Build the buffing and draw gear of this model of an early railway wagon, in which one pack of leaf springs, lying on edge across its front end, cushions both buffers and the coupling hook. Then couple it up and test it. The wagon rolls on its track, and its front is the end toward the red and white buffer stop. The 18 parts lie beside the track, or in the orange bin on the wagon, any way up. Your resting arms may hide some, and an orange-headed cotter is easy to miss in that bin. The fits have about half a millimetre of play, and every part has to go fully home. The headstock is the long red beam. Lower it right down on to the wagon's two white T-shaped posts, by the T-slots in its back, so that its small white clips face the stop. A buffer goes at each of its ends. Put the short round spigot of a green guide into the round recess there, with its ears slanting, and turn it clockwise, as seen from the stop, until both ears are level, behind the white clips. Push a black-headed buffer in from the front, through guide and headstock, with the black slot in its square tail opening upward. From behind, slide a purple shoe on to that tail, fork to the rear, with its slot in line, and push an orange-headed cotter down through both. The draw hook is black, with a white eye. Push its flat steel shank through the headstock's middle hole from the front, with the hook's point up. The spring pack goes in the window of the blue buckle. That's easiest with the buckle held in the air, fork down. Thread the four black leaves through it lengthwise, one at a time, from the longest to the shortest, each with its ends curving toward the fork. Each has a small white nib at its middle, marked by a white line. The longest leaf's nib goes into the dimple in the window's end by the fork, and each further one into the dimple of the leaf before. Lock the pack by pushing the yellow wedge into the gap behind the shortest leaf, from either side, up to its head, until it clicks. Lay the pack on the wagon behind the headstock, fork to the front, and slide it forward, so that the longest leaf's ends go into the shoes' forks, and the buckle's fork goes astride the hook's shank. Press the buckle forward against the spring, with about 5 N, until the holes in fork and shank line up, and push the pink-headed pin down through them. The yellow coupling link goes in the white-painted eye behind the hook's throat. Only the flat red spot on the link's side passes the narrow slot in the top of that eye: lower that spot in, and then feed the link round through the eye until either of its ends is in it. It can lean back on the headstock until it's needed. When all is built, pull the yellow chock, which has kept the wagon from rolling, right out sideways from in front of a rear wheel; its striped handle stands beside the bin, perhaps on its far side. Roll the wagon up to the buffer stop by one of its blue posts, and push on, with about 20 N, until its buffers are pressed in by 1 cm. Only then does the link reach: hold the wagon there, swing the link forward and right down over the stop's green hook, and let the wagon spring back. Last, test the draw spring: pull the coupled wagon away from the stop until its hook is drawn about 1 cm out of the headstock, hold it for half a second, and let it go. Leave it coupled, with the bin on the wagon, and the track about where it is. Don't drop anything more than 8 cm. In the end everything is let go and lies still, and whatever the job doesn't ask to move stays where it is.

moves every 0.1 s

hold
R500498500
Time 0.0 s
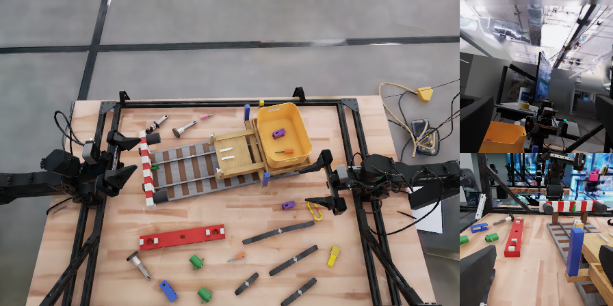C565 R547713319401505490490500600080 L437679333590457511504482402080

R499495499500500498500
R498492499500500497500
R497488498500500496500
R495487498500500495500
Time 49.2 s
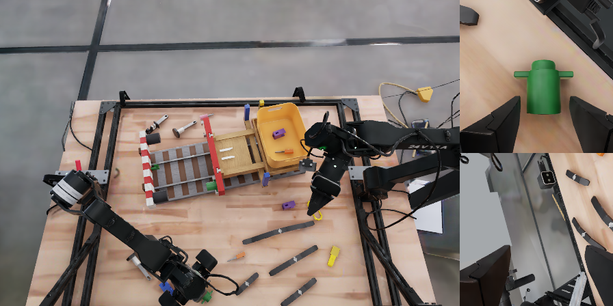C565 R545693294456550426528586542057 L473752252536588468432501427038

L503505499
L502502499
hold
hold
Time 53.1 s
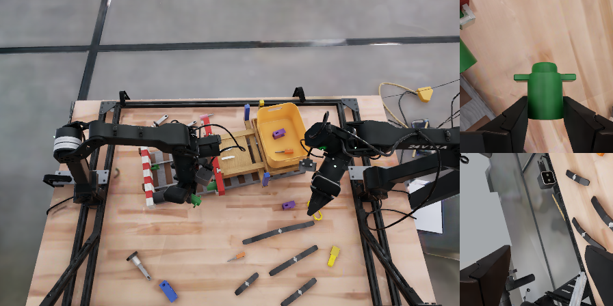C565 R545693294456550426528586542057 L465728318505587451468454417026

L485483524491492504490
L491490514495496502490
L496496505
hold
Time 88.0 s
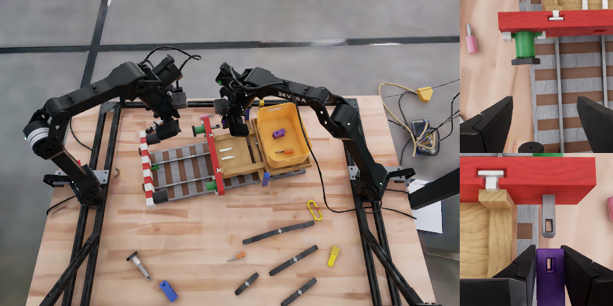C565 R491734382455589489480502598017 L456714374532595500515495401050

L508541510504497497500
L506541508504497497500
L503535505504498497500
L501528503503498497500
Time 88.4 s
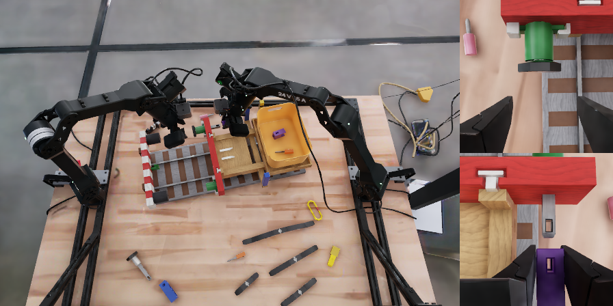C565 R491734382456589489480502598017 L458729376536593506518500402050

L500517502502498498500
L500507500
hold
hold
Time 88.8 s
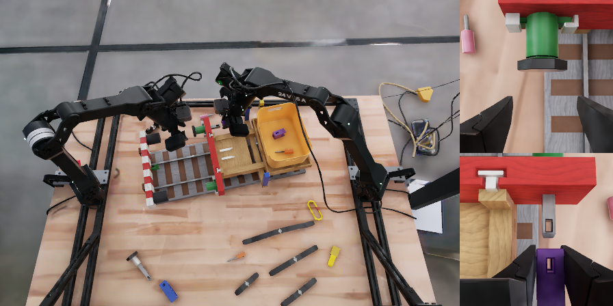C565 R491734382456589489480502598017 L458732376537593508520501402050

hold
hold
R498501500 L502500501500500500483
R495501500 L503499501500500500483
R494500499 L503499501500500500489
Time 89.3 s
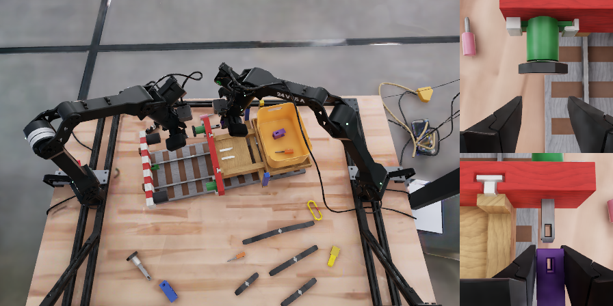C565 R489734382455589489480502598017 L459731377537592508520501402035

R495501499 L504500501500500500481
R496500499 L505500501500500500482
R497500499 L504499501500500500488
R497500499 L503499501500500500483
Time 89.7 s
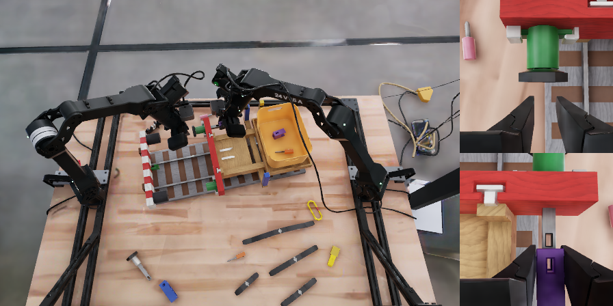C565 R488734381455589489480502598017 L460731377537592508520501402012

R496500499 L502500501500500500484
R495499499 L503499501500501500494
R496499499500500501490 L503500501
R497500499 L503500501
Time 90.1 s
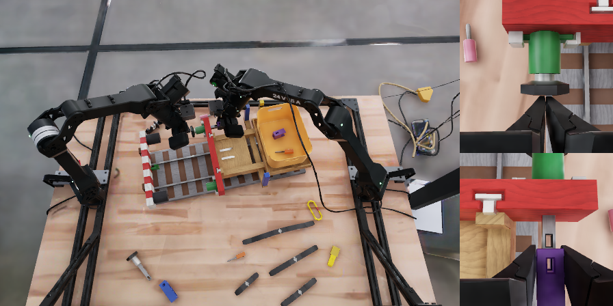C565 R486734381455589489480502598017 L461731377537593508520501402000

R497500499 L503500500
R496499499 L503499501
R496500499 L504499501
R495500499 L503500501
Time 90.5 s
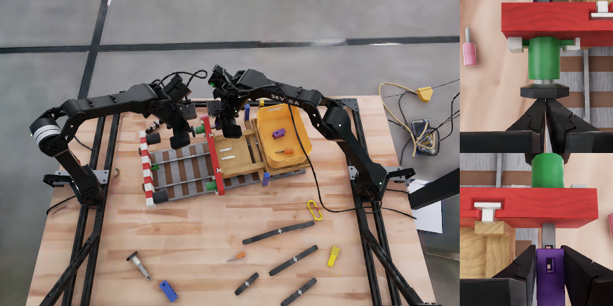C565 R485734381455589489480502598017 L462731378537593508519501402000

R495499499 L503500501
R497499499 L503500501
hold
hold
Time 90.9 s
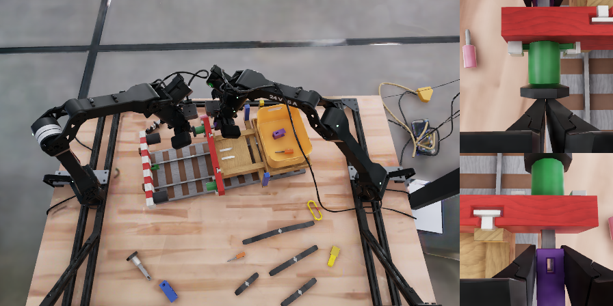C565 R484734381455589489480502598018 L463731378537593508519501402000

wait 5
R499500500500500500514 L498500499
R499500499500500500513 L495500499
R500500500500500500511 L491501498
L488501497
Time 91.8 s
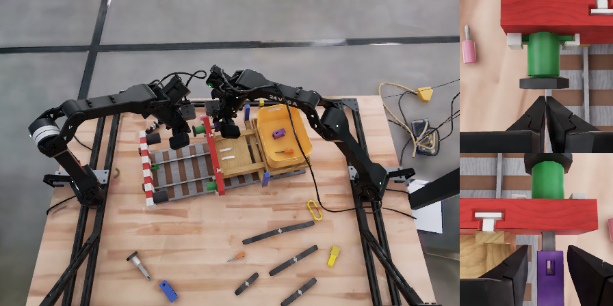C565 R483734381455589489480502598029 L461731377537593508520501402000

L487501497
L489500498
L493500499
R501497500 L496501499
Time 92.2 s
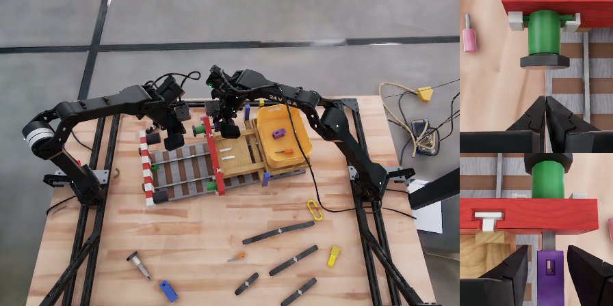C565 R483734380455589489480502598029 L457731377537593508520501402000

R503494500
R504493501
R504494501
R503494500
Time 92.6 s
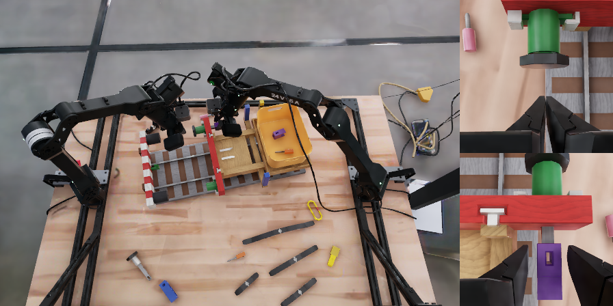C565 R485732381455589489480502598029 L457731377537593508520501402000

R503495501
R502495501
R501495501
R502496500
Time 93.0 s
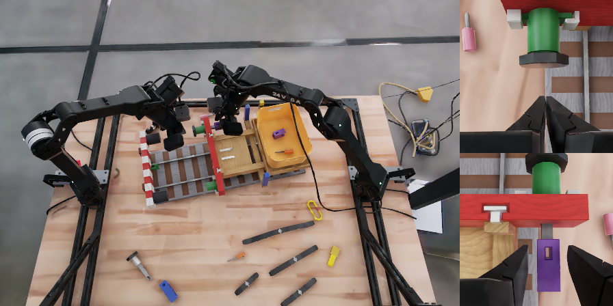C565 R486730381455589489480502598029 L457731377537593508519501402000

R502496500
R502495500
R502495500
R502495501
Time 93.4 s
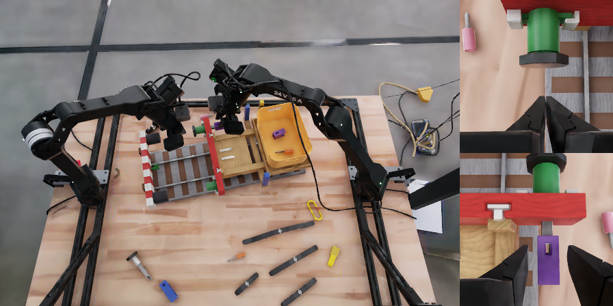C565 R486728381455589489480502598029 L457731377537593508519501402000

R502496501
R502496500
R502495500
R502495501
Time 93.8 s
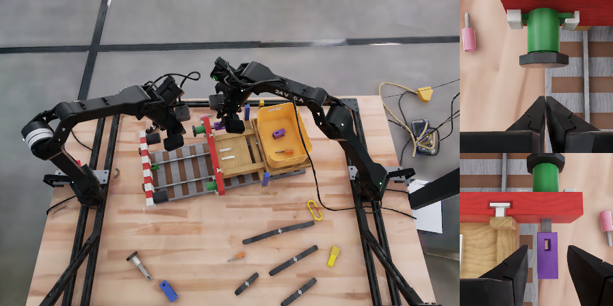C565 R487727381455589489480502598029 L457731377537593508519501402000

R501497500
hold
hold
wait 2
R504496499500501500500
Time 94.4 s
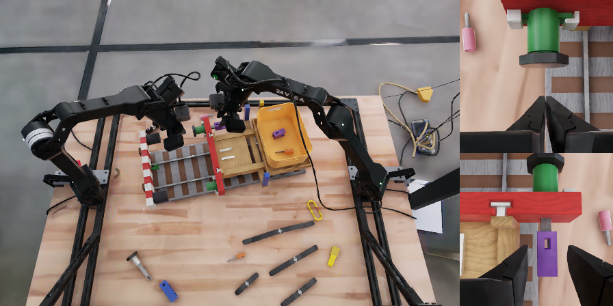C565 R488726381455589489480502598029 L457731377537593508519501402000

R515487493499503498500
R530477487497506495500
R543470481496509494500
R552468477496510493500
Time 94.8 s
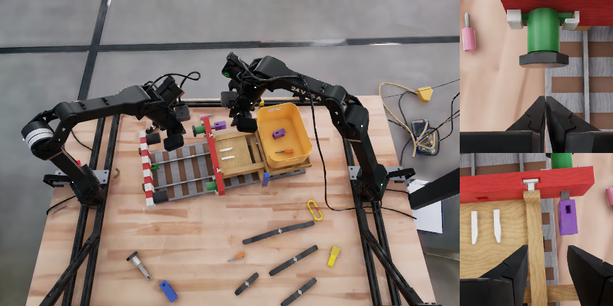C565 R500716375460591489489507599029 L457731377537593508519501402000

R555471475496510492500
R553476476496509493500
R543483480497507494500
R528490487499505496500
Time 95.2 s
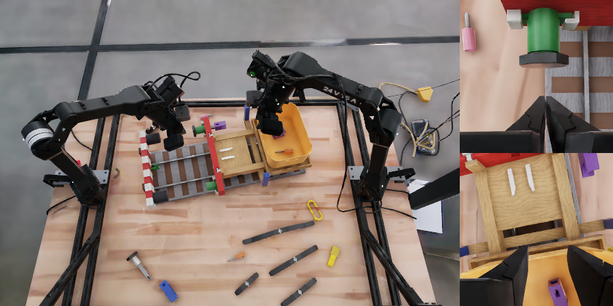C565 R519707366466594490501511599029 L457731377537593508519501402000

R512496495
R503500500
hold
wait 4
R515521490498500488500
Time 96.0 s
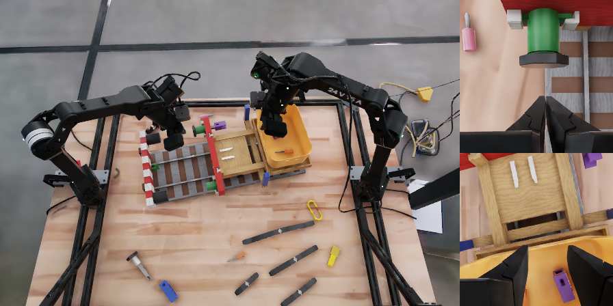C565 R521707365469594490502511599029 L457731377537593508519501402000

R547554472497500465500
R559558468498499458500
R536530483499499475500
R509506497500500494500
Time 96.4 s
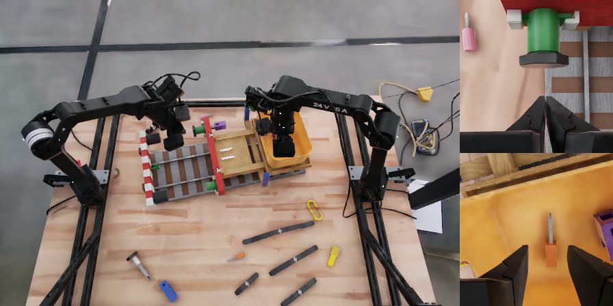C565 R537722356508599487506512599029 L457731377537593508519501402000

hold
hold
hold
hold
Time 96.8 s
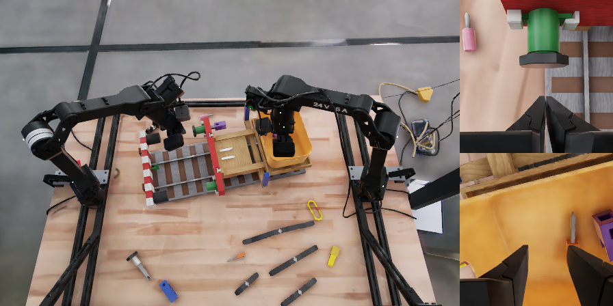C565 R537722356508599487506512599029 L457731377537593508519501402000

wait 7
R500505510506496501500
R499510521512492501500
R499512518510493500490
R500511510505496500490
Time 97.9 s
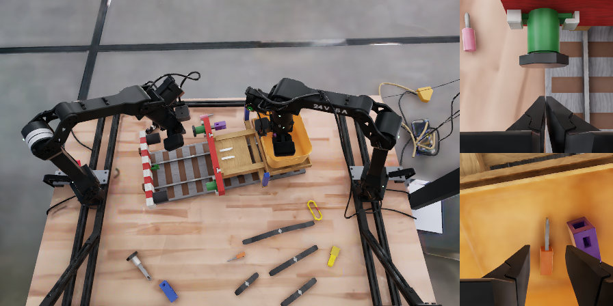C565 R537726362508600499498501600023 L457731377537593508519501402000

R500515503502499500494
R501520501
R501516500
R501510500
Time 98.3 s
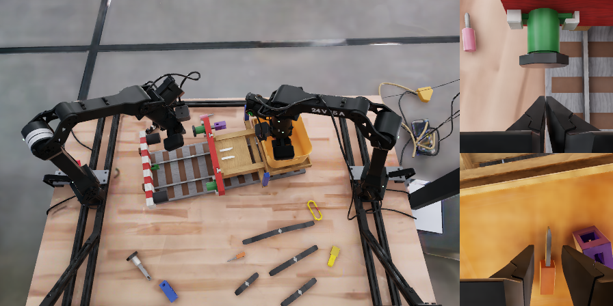C565 R538732362508600500497500600020 L457731377537593508519501402000

R500504501
hold
hold
hold
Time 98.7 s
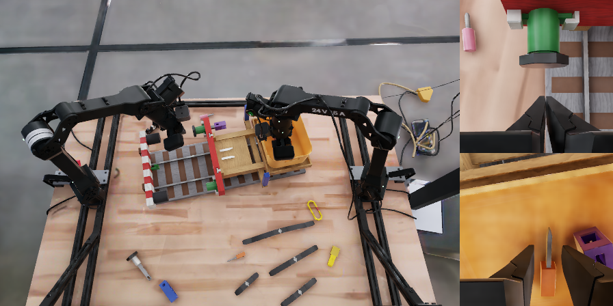C565 R537732362507600500497500600020 L457731377537593508519501402000

R501502500500500500480
R500501500500500500480
R500501500500500499490
hold
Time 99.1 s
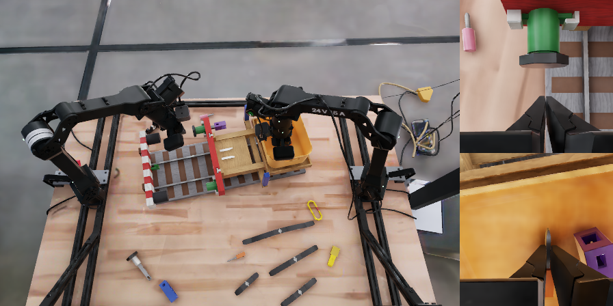C565 R537732362507600500497500600003 L457731377537593508519501402000

hold
hold
R501498500
R501495500
R500487501
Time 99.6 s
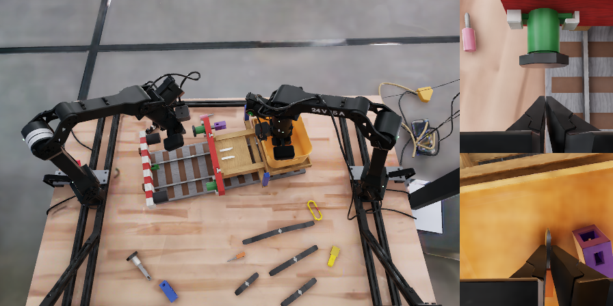C565 R538731363508600501497500600002 L457731377537593508519501402000

R499479500
R499473500
R500472500
R500471500
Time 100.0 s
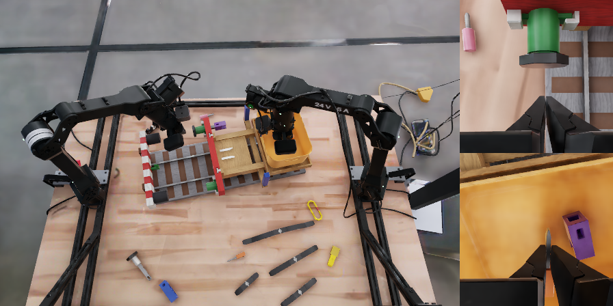C565 R538722363509600501497500600003 L457731377537593508519501402000

R500471499
R500482499
R500493500
hold
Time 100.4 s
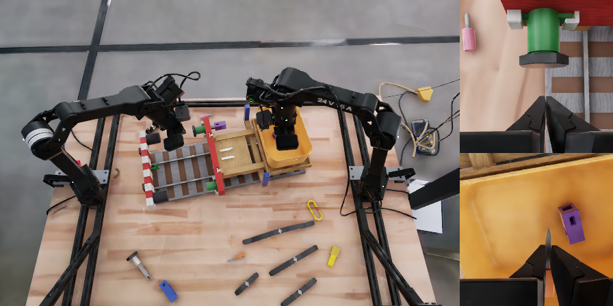C565 R538716363509600501497500600003 L457731377537593508519501402000

hold
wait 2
R497500499502496500498
R489501496507485499498
R479500492514471497498
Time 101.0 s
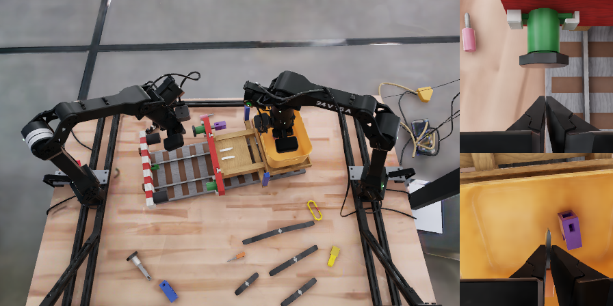C565 R535716362509599508484494598003 L457731377537593508519501402000

R469498486520461495498
R463494481523456494498
R461491476524456494498
R464489473523460494498
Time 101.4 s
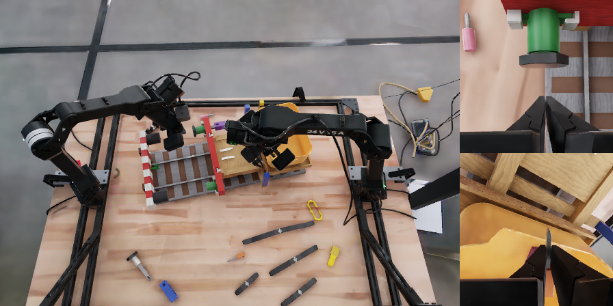C565 R521714354502591541430472566003 L457731377537593508519501402000

R470489474519468496498
R481492483513481497498
R493497494505492499498
hold
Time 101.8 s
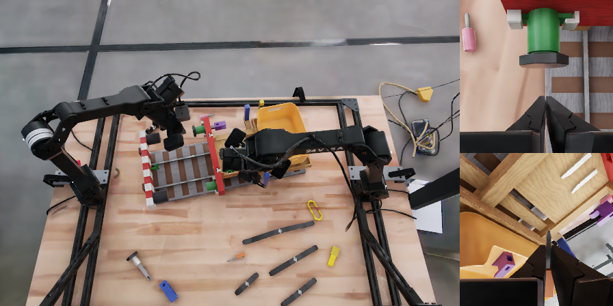C565 R514712348493584553416466543003 L457731377537593508519501402000

hold
hold
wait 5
R496503497502498499498
R487509488506492499498
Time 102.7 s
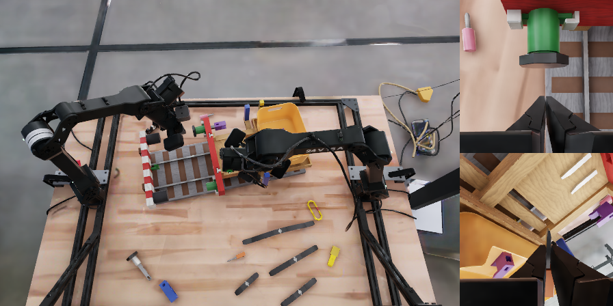C565 R513712347492583555415466540003 L457731377537593508519501402000

R475518474511484498498
R467526460516477497498
R465533447520473496498
R468535437523470497498
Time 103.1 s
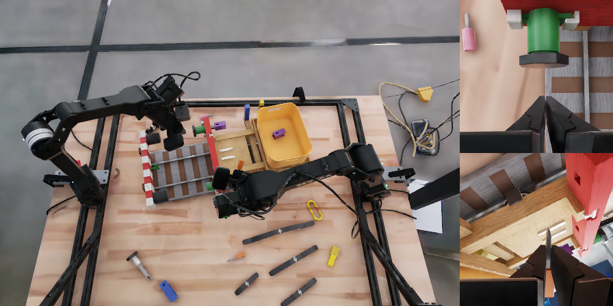C565 R501723331475570567407465502003 L457731377537593508519501402000

R475535430524470498498
R485534427524472499498
R495531431522475501498
R502525440520479502498
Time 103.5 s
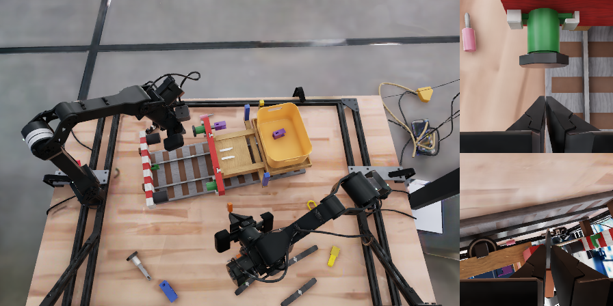C565 R495736303448548571415472456003 L457731377537593508519501402000

R506519454515484502498
R505511473509490501498
R502504489504496500498
hold
